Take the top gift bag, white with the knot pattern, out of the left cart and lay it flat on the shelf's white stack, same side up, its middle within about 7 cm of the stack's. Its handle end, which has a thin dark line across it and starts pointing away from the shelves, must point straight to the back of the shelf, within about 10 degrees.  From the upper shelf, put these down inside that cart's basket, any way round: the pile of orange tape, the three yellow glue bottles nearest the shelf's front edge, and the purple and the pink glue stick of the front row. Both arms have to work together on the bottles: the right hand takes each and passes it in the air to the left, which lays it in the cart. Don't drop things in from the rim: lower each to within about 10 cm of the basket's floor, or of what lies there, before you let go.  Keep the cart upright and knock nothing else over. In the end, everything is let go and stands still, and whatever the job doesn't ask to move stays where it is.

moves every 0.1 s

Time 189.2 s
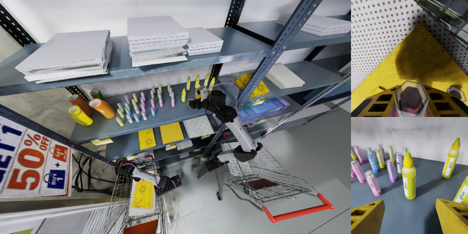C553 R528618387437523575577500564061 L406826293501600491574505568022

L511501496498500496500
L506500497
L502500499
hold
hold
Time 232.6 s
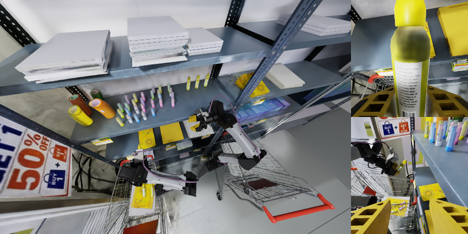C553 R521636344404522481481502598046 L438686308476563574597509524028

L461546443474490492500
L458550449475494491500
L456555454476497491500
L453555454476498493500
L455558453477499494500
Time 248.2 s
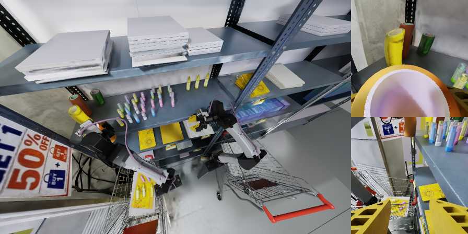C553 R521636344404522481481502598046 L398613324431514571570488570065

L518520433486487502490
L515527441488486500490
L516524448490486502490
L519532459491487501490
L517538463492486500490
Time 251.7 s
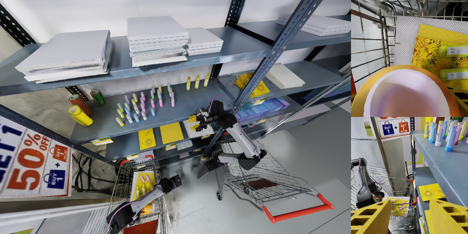C553 R521636344404522481481502598046 L417800229477597499480496598065

L490507484495494506490
L490503485495494506490
L490501485495494505490
L490501485495494505490
L491501486496494505490
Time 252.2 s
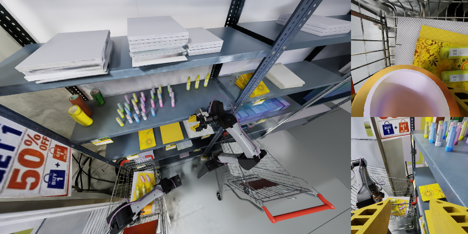C553 R521636344404522481481502598046 L416802228476597498480497598065

L491501486496494505490
L492501487496495504490
L494500490497496503490
L496499494498498502490
L498499497
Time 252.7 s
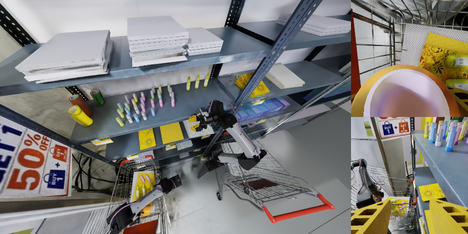C553 R521636344404522481481502598046 L414802225472596494475499597065

hold
hold
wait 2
L505506503502500496490
L510510505503500493490
L513520507504500488490
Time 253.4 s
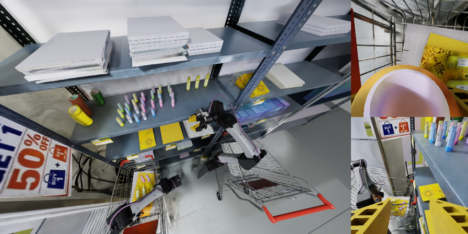C553 R521636344404522481481502598046 L414804224474596494475500597065

L516526509506500484490
L514535509506500481490
L513539510507500479490
L510540510506500480490
L509538511506501481490
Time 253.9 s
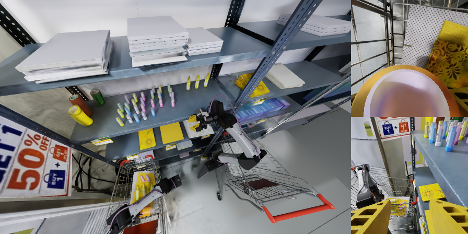C553 R521636344404522481481502598046 L414816223489599497473500596065

L508531511505501484490
L507524509505501487490
L510514510504501489490
L510507510503501491490
L511502511503501493524
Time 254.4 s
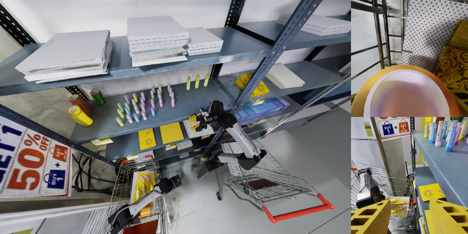C553 R521636344404522481481502598046 L413826222498600499473500596066

L510501511503501494524
L509501511503501495521
L508501508502501495500
L507501507502501496500
L507501507502501496500
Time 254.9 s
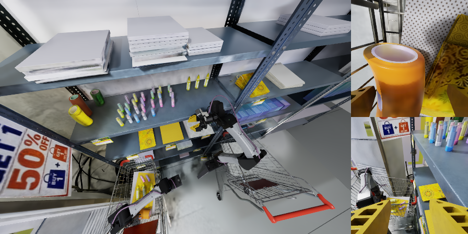C553 R521636344404522481481502598046 L414826223500600500474500597087

L506502507501501497500
L506497507502501497500
L506492507502500498500
L504479506
L500466505502501501500
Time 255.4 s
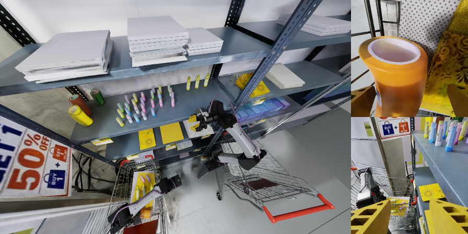C553 R521636344404522481481502598046 L418824225505600501474501597088

L491445503501502505500
L479430499499503511500
L473416499498504517500
L471411502497506521500
L476408509498507523500
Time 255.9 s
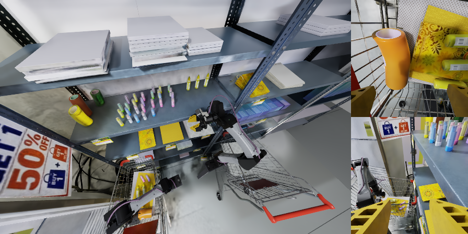C553 R521636344404522481481502598046 L418801228500600501475499597088

L478408513498508524500
L480407515498509525500
L480406516498509525500
L480406515497509526500
L481407516497510526500
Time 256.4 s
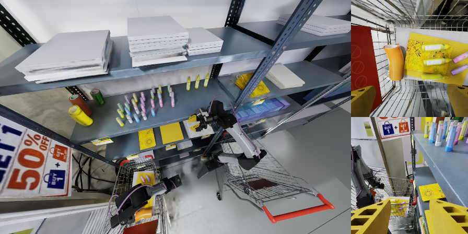C553 R521636344404522481481502598046 L415762234472596498483497599088

L482417514497509523500
L484427512497508521500
L487447509497507516500
L491462508498506512500
L493478506499505508500
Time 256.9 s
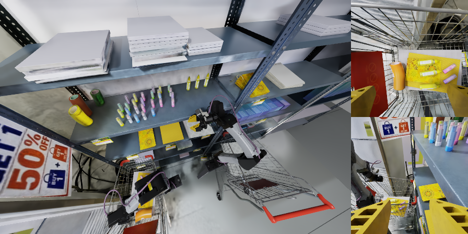C553 R521636344404522481481502598046 L411739237454589496489499599088

L493486504499505507500
L493488503499504507500
L491488501498504507500
L491488501498504507500
L490487500498504508500
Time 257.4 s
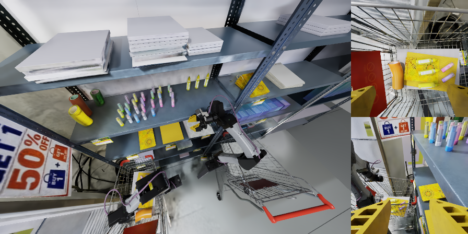C553 R521636344404522481481502598046 L411739238454589497490498599088

L491488500498503507500
L492491499498502506500
L494495498498501503500
L497498499
hold
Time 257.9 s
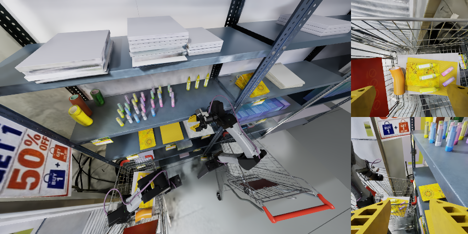C553 R521636344404522481481502598046 L409736238449586497493499600088

hold
hold
hold
hold
hold
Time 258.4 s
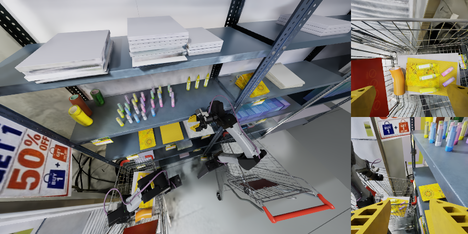C553 R521636344404522481481502598046 L409736238449586497493499600088

hold
hold
hold
hold
hold
